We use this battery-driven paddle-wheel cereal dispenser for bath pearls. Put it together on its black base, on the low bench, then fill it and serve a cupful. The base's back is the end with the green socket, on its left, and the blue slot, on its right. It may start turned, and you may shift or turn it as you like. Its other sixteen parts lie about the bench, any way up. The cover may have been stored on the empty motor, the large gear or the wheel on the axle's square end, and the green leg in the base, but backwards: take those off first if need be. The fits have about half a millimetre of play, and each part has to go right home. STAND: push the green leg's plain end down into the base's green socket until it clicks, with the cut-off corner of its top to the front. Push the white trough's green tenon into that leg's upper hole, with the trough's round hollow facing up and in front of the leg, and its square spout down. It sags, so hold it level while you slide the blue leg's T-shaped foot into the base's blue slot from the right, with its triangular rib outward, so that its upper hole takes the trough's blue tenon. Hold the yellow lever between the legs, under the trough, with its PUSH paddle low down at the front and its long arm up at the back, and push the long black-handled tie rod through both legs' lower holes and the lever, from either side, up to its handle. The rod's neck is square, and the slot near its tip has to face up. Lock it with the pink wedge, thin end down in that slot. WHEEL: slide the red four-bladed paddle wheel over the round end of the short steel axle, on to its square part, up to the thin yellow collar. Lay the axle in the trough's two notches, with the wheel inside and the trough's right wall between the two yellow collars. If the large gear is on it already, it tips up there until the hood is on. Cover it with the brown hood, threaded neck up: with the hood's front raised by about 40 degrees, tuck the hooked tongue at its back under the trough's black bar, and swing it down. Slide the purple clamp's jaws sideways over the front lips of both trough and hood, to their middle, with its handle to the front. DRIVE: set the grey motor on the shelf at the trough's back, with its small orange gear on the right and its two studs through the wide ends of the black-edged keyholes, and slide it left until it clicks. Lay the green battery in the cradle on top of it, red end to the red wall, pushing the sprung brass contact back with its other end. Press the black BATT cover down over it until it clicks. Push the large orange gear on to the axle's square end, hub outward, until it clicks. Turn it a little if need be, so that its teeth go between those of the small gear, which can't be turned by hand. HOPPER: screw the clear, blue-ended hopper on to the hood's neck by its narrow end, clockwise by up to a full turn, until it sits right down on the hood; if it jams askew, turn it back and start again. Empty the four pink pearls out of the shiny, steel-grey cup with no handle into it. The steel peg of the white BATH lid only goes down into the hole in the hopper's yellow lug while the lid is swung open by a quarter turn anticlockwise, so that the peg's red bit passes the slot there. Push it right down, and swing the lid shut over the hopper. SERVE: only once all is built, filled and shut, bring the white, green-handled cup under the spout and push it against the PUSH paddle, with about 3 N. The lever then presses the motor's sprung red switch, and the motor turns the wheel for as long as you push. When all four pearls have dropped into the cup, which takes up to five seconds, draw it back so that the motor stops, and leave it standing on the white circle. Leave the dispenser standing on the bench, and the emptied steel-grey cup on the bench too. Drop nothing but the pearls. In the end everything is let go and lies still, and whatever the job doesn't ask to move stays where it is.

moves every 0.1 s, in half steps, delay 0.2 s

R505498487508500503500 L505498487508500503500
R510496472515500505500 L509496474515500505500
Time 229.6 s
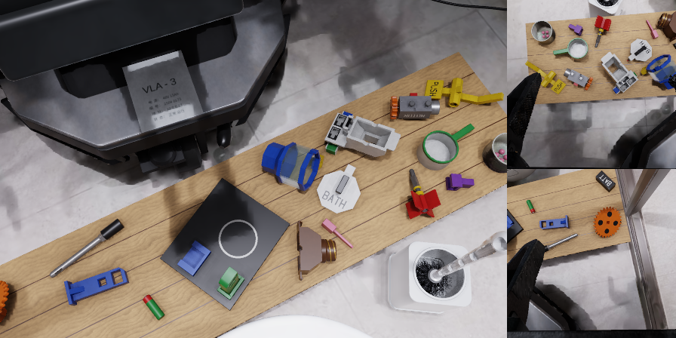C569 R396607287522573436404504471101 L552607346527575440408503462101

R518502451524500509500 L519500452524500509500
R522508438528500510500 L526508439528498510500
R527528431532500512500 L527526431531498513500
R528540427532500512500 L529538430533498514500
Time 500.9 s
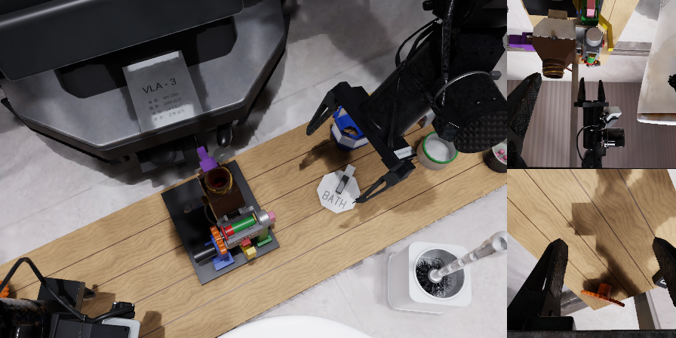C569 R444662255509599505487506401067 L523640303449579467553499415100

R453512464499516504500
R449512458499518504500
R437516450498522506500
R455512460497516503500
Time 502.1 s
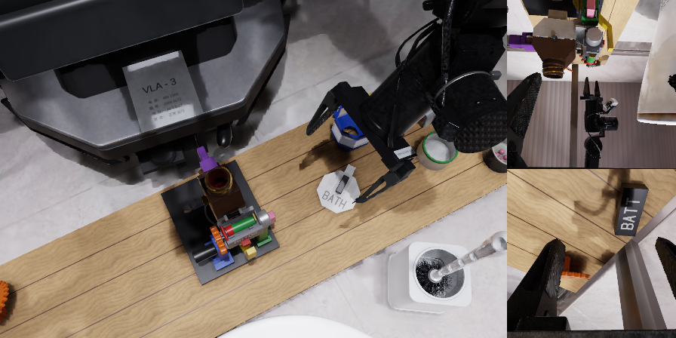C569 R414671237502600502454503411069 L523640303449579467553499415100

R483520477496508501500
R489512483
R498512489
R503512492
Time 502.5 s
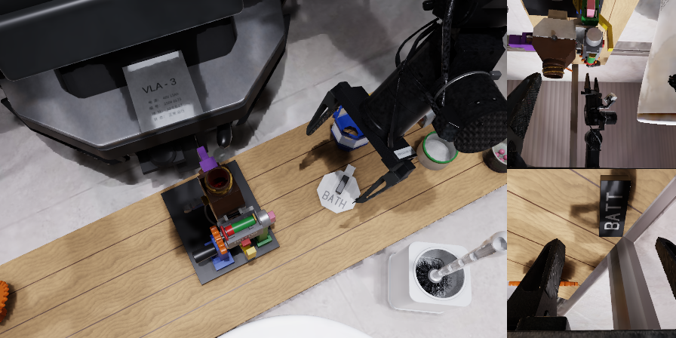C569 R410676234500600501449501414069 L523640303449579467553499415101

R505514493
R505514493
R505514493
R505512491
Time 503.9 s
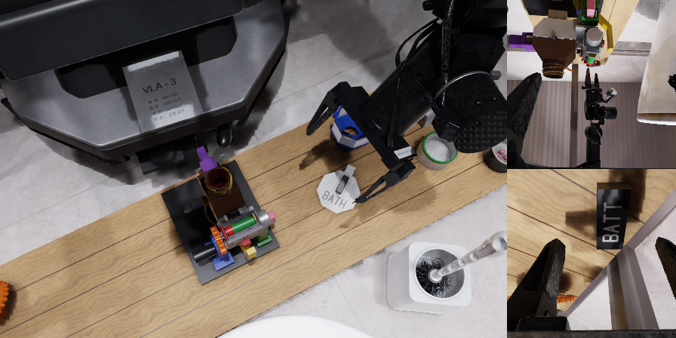C569 R410681233500600501448501414069 L523640303449579467553499415101

hold
hold
hold
R500516500500498500482
R499528497500498500482
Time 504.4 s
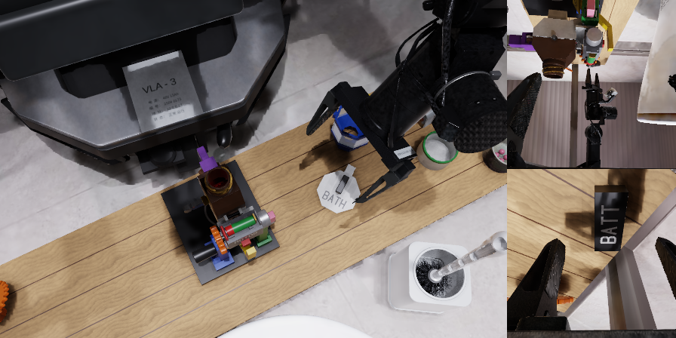C569 R410681233501600500448500414069 L523640303449579467553499415101

R498534499500500500489
R500522500
R501516498
R501516498
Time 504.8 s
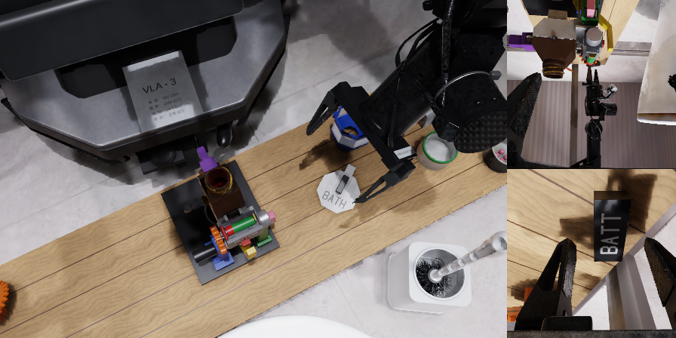C569 R410685233501600500448501414052 L523640303449579467553499415101

R501516496
R500518500
R502512501
R502512501
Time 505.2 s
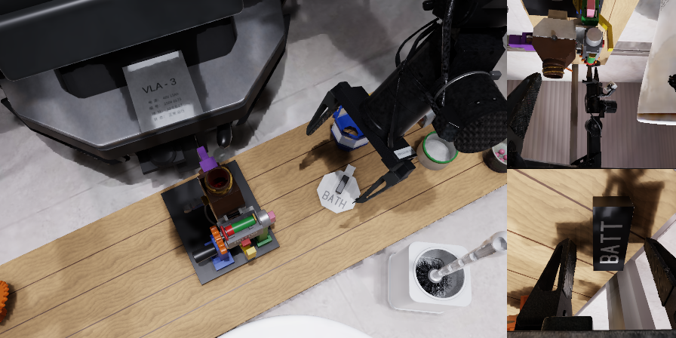C569 R410688233501600500448500414052 L523640303449579467553499415101

R503512499
R501510498500500500460
R502504501500500500460
R502500501500500500462
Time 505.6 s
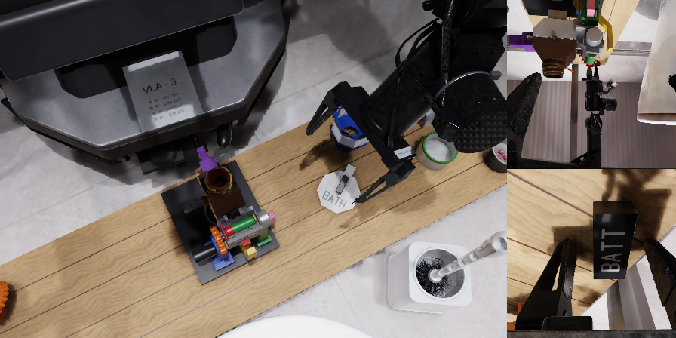C569 R410690233501600500448500414045 L523640303449579467553499415101

R502500501500500500475
R502500501501500498475
R500500500500500500475
hold
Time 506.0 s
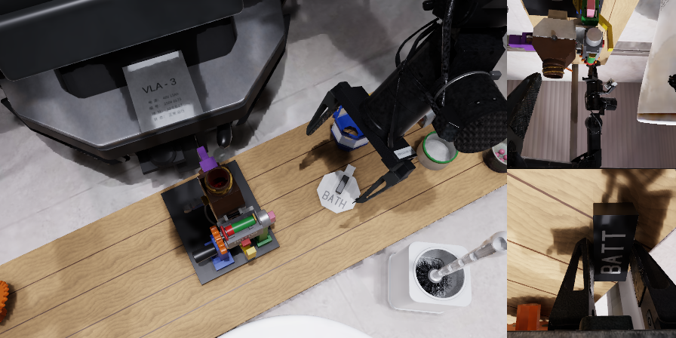C569 R410691232501600500448500414026 L523640303449579467553499415101

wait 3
R500484500
R500466500
R520448520502492501490
R538438543504486501490
R550450563506482500490
R547462564506482500490
R543470562506482500490
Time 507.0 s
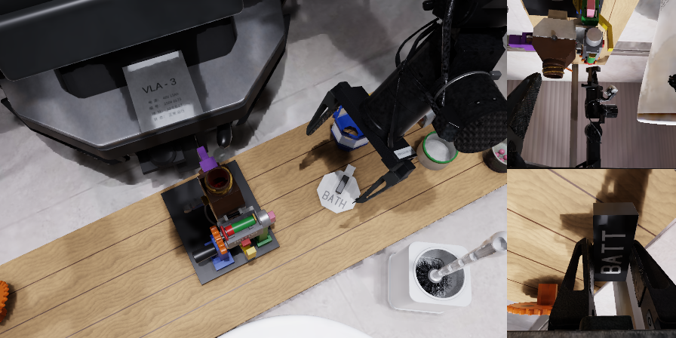C569 R415681237501600501453501412026 L523640303449579467553499415101

R530480547506488500490
R531480543504488499490
R537474545504484501490
R547470557504480501490
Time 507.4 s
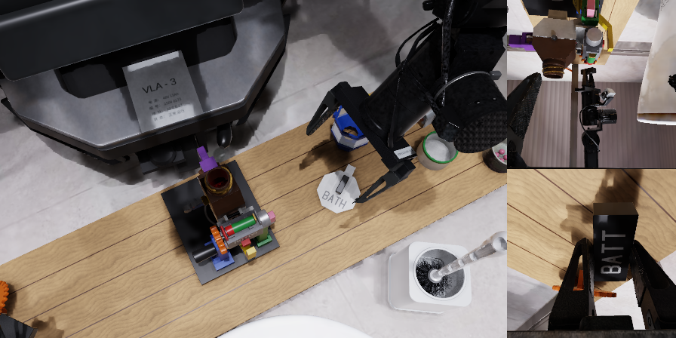C569 R422676247500600504462504407026 L523640303449579467553499415101

R536478543502486501490
R536478543503486499490
R541474545504484501490
R551470552504482499490
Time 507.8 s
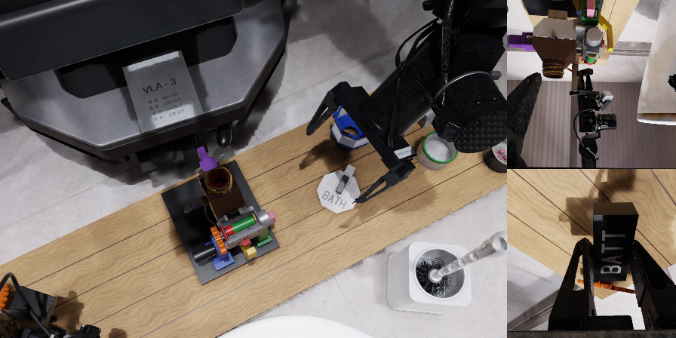C569 R430672255499600506472505404026 L523640303449579467553499415101

R537478539503486499490
R538478535500486500490
R546474538500484500490
R560468545503480499490
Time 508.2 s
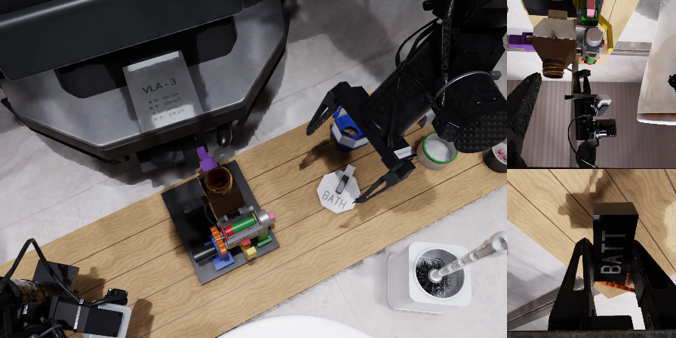C569 R438667263499600506482506402026 L523640303449579467553499415101

R542476530501486498490
R546478525499486497490
R551476529498482499490
R565470538501478498490
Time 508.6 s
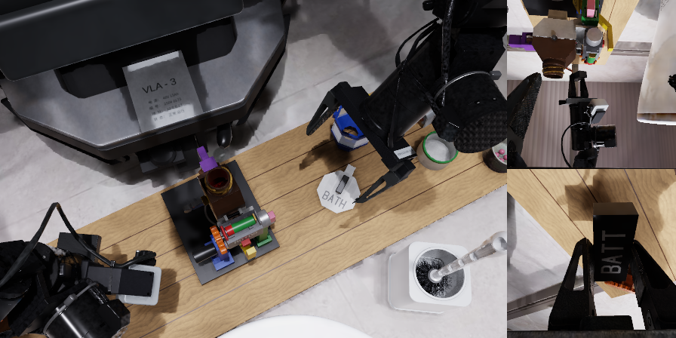C569 R447662270497600507494507400026 L523640303449579467553499415101

R547480530501484498490
R546480525499486497490
R553476523498482499490
R568470531499480497490
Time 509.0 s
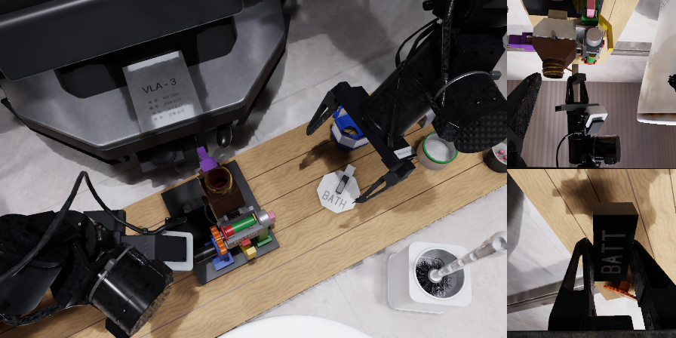C569 R456657276498600506505506400026 L523640303449579467553499415101

R552478521499486497490
R551478518497484497490
R557474518494482498490
R572470526495480496490
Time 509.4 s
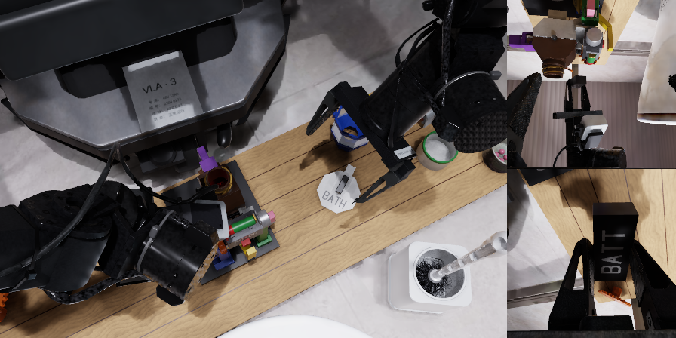C569 R466653280498600505517505402026 L523640303449579467553499415101

R553478519499484497490
R552480515497484497490
R558476515495482496490
R574470520496480494490
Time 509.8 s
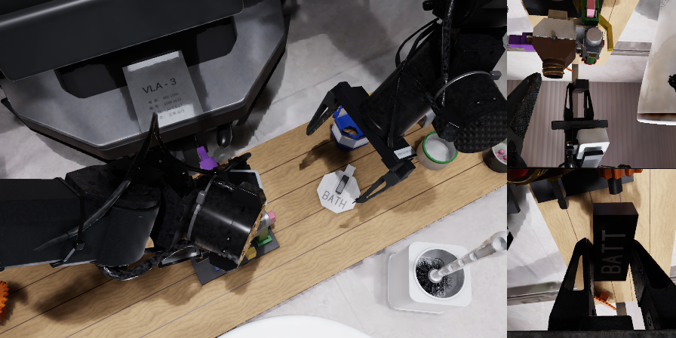C569 R477648284499600502528502404026 L523640303449579467553499415101

R552478515497486497490
R547498511495488496490
R543514509495486496490
R543520511497488497490
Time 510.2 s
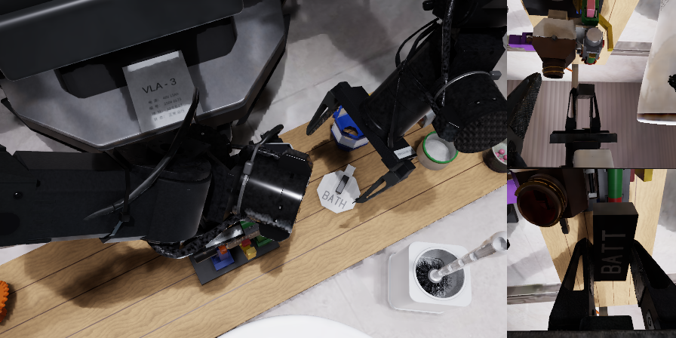C569 R488644287501600499539499408026 L523640303449579467553499415101

R530514511498492499490
R514516503
R503520499
R499520497
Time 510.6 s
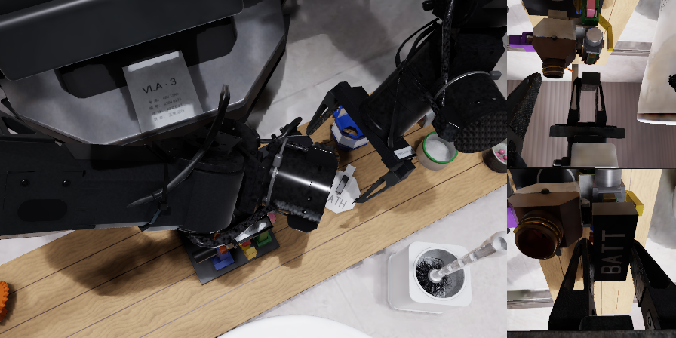C569 R494647289503600497545496411026 L523640303449579467553499415101

R495520496
R494520498
R494516500
R495514502
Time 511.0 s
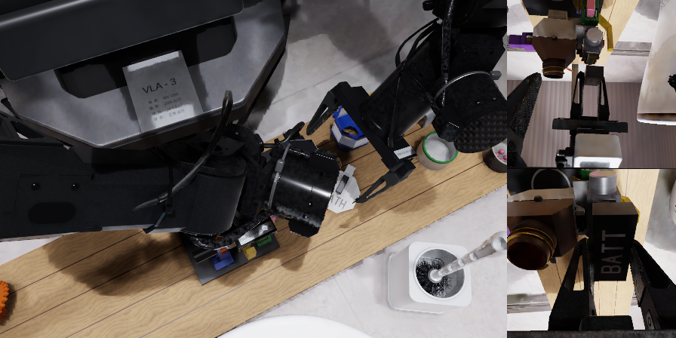C569 R495649288504600496545495411026 L523640303449579467553499415101

R497514501
R497514501
R496512501
R496508501
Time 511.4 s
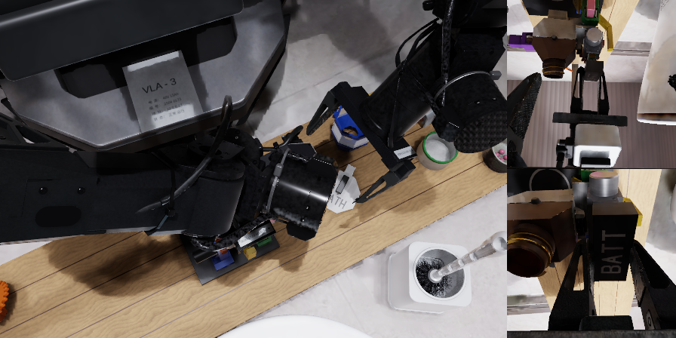C569 R495651288504600496545495411026 L523640303449579467553499415101

R496504501
R497504501
hold
hold
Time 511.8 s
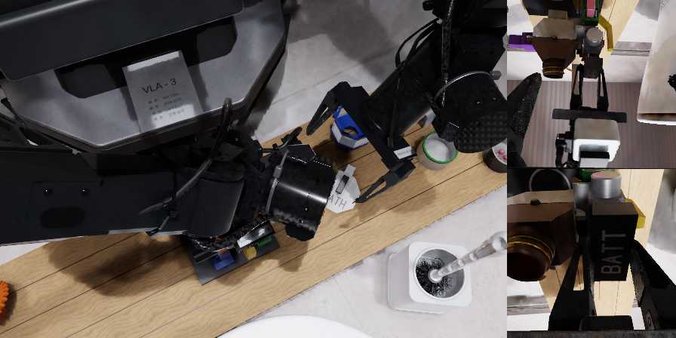C569 R495652288503600496545495411026 L523640303449579467553500415101

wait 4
R498504499
R498506499
R498508499
R497508501
R499504502
hold
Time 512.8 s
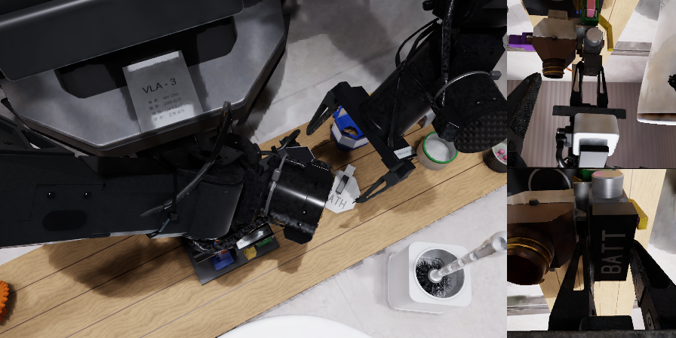C569 R495654288503600496545495411026 L523640303449579467553500415101

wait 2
R503500497
R505500498
R504504499
R503506499
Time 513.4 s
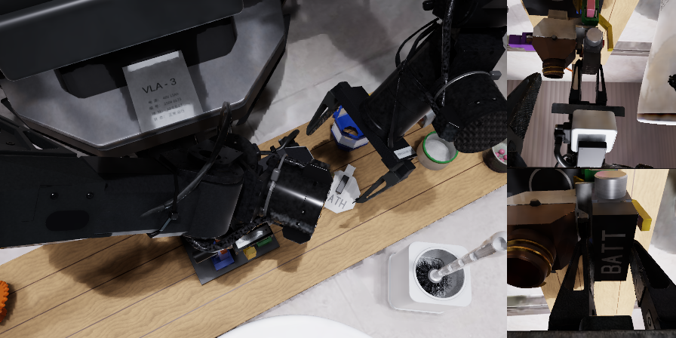C569 R494654288503600496545496411026 L523640303449579467553500415101

R500508500
R497510501
R498506499
hold
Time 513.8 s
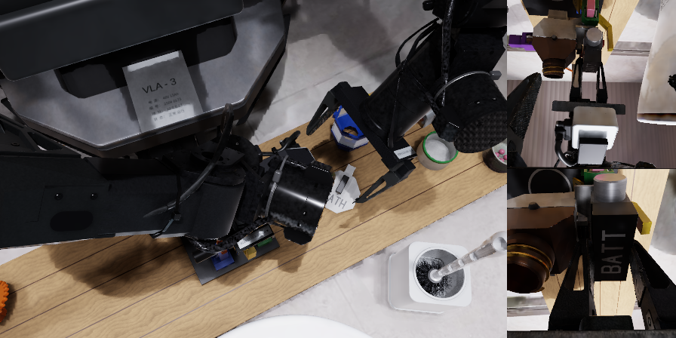C569 R495655288503600496545495411026 L523640303449579467553500415101

hold
hold
R500508500
R499514502
R499518502
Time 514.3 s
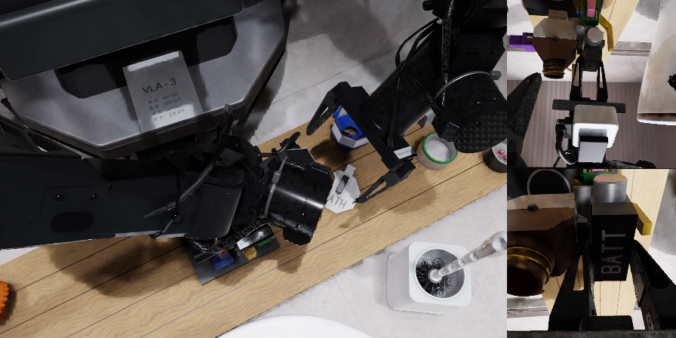C569 R495656288503600496545495411026 L523640303449579467553500415101

R497520503
R497514503
R497514503
R497514503
